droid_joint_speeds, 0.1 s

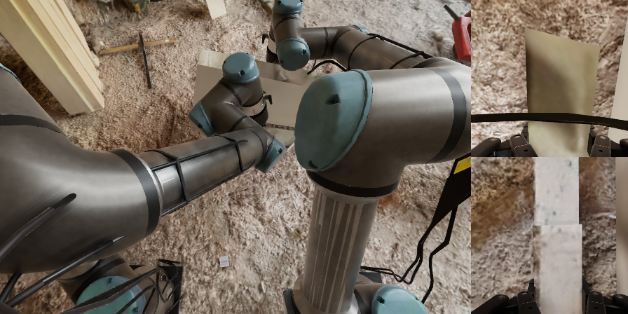R joints 95 -51 80 -120 -90 -75, 695 -81 39, -1 0 -100, -99 17 1, 50. L joints 48 -70 115 -143 -102 56, 468 -39 53, -4 -25 -97, 99 -14 0, 61. Camera 95 31 764, 39 2 -92, 3 -100 -1

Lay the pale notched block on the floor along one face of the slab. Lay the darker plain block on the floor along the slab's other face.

[-0.01, 0.01, -0.02, 0.02, 0.00, 0.00, 0.89, 0.00, 0.00, 0.00, 0.00, 0.00, 0.00, 0.76]
